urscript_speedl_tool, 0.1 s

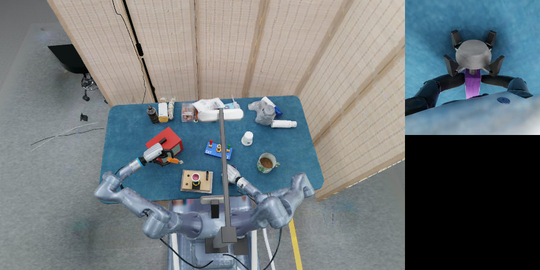R 154 1378 428, 13 97 21, -85 0 53, 19, tips 0 96 114, -14 115 144, -20 78 91, -37 79 82, -54 81 72. L -180 1127 435, 86 39 -32, 49 -49 73, 19, tips -1 97 117, 18 115 148, 19 79 82, 36 83 73, 54 83 67. Camera 1397, -1 89 46, 100 2 0

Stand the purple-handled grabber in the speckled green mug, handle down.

speedl(in_tool([0.000, 0.000, 0.000, 0.00, 0.00, 0.00]), a=5) # right
rq_move(255) # right
set_thumb([0.000, 0.000, 0.000]) # right
set_index([0.000, 0.000, 0.000]) # right
set_middle([0.000, 0.000, 0.000]) # right
set_ring([0.000, 0.000, 0.000]) # right
set_little([0.000, 0.000, 0.000]) # right
speedl(in_tool([0.000, 0.000, 0.000, 0.00, 0.00, 0.00]), a=5) # left
rq_move(255) # left
set_thumb([0.000, 0.000, 0.000]) # left
set_index([0.000, 0.000, 0.000]) # left
set_middle([0.000, 0.000, 0.000]) # left
set_ring([0.000, 0.000, 0.000]) # left
set_little([0.000, 0.000, 0.000]) # left
